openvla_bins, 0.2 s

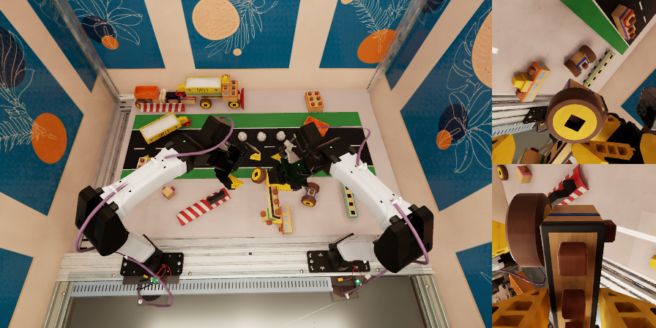R 85 63 830, -68 43 59, 73 33 60, 31. L 6 18 831, 71 29 64, 54 -81 -24, 84. Camera 943, 0 -50 -87

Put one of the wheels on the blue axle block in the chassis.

133 128 125 126 132 131 0 123 121 140 124 113 129 234
